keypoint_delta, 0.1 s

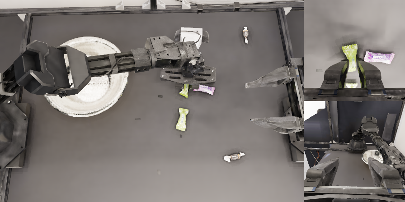R 180 476 162, -100 -1 -4, -4 -2 100, 60. L 89 775 310, 5 100 -1, 99 -5 -12, 14. Camera 787, -2 95 32, 100 2 0

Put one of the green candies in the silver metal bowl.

R500500500500500500500499500 L491474500495500500504500499
